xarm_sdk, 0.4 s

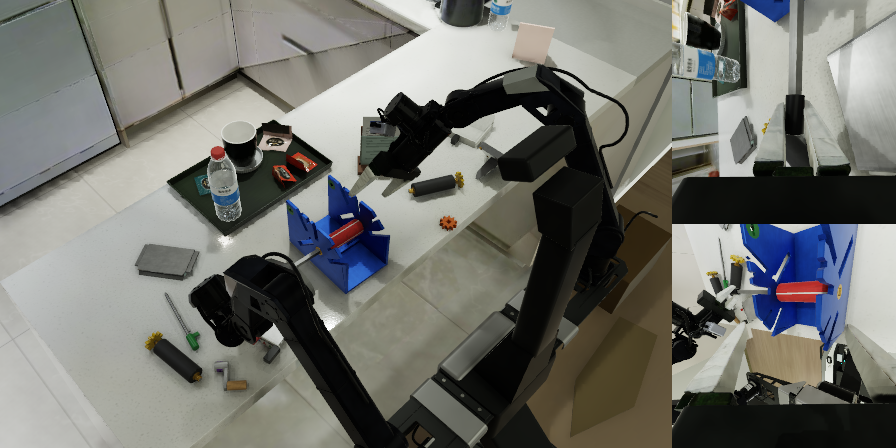R 388 -38 191, 32 54 -78, -9 -80 -59, 98. L 430 252 72, 52 -65 -55, -73 -1 -68, 18. Camera -235 649 1148, 48 -45 -75, -69 -73 0
right.set_servo_cartesian([388.1, -38.0, 190.8, -143.0, -12.2, -15.2])
right.set_gripper_position(840)
left.set_servo_cartesian([430.3, 252.3, 71.6, -129.0, -28.6, -119.9])
left.set_gripper_position(152)

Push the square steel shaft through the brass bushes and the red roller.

right.set_servo_cartesian([391.9, -45.9, 190.4, -140.4, 1.4, -26.7])
right.set_gripper_position(849)
left.set_servo_cartesian([430.5, 252.2, 71.7, -129.0, -28.6, -119.9])
left.set_gripper_position(22)
